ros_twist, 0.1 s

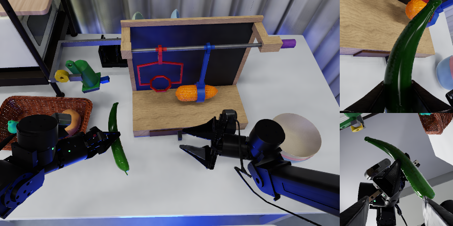R 252 -62 188, 17 99 0, -38 7 -92, 48. L 266 116 182, 56 -68 -48, -13 -64 75, 23. Camera -4 -4 699, 55 -4 -84, -3 -100 3

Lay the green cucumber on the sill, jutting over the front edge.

right_twist: {linear: {x: 0.000, y: 0.000, z: 0.000}, angular: {x: 0.00, y: 0.00, z: 0.00}}
right_gripper: {position: 0.050}
left_twist: {linear: {x: -0.006, y: -0.088, z: 0.008}, angular: {x: -0.64, y: 0.25, z: 0.03}}
left_gripper: {position: 0.012}
